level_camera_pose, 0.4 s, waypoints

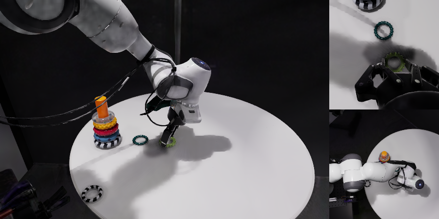R 4 524 702, -31 94 15, 43 0 91, 66. Camera 537, 0 48 88, 100 1 0
R501631425469594515543500591066

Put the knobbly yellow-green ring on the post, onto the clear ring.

R480598426469594514543500590047
